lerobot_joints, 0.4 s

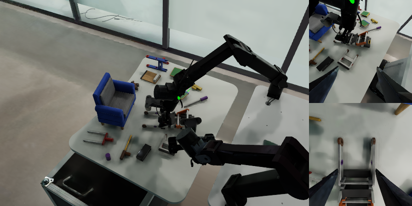R joints 39 141 106 -35 6 17, 415 46 26, 30 14 -94, 40 -92 -1, 92. L joints -10 61 20 -9 33 34, 237 166 131, 43 -63 -65, -83 -56 0, 93. Camera 58 757 1024, 32 -58 -75, -88 -48 0
{"right_j1.pos": 39.5, "right_j2.pos": 140.6, "right_j3.pos": 105.8, "right_j4.pos": -34.7, "right_j5.pos": 6.0, "right_j6.pos": 17.4, "right_grip.pos": 98, "left_j1.pos": -9.7, "left_j2.pos": 60.6, "left_j3.pos": 20.2, "left_j4.pos": -9.1, "left_j5.pos": 33.1, "left_j6.pos": 33.8, "left_grip.pos": 99}

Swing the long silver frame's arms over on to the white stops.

{"right_j1.pos": 39.1, "right_j2.pos": 143.9, "right_j3.pos": 111.5, "right_j4.pos": -37.0, "right_j5.pos": 6.2, "right_j6.pos": 16.9, "right_grip.pos": 100, "left_j1.pos": -9.7, "left_j2.pos": 60.6, "left_j3.pos": 20.2, "left_j4.pos": -9.1, "left_j5.pos": 33.1, "left_j6.pos": 33.8, "left_grip.pos": 100}
